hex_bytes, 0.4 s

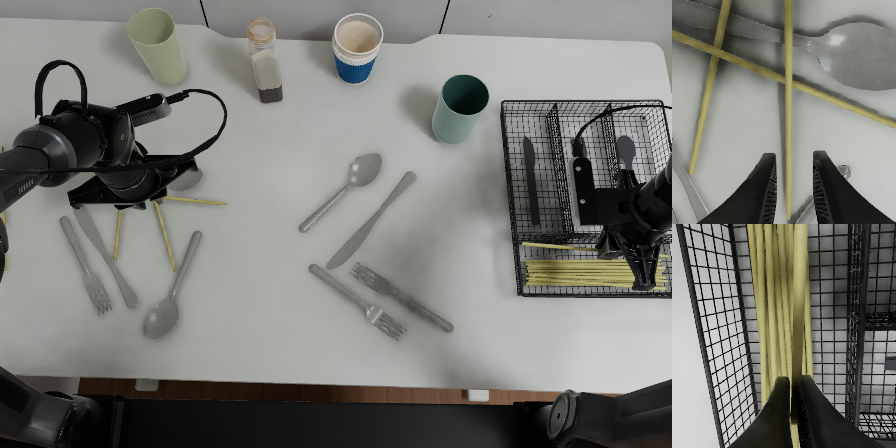R 391 763 235, -4 99 -11, 7 12 99, 3. L -249 768 310, -2 100 6, 94 -1 34, 17. Camera 845, 2 94 33, 100 -2 0

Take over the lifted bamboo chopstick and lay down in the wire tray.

75F80A80A7DD7E57A1FFF8028067FA800800800D58
